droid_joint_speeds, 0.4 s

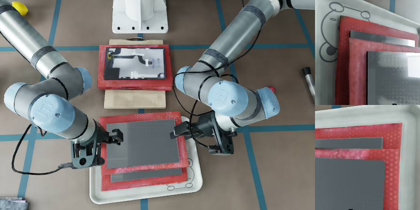R joints 48 -38 56 -60 129 56, 652 -115 58, -2 25 -97, 5 -97 -25, 66. L joints -49 -152 -48 25 -225 91, 640 120 70, 3 -64 -77, 5 -77 64, 61. Camera 850 2 799, -41 7 -91, 6 100 5

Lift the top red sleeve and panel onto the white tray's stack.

[0.03, 0.16, -0.32, 0.15, 0.02, -0.03, 0.26, -0.03, -0.14, 0.32, -0.17, 0.01, 0.00, 0.32]
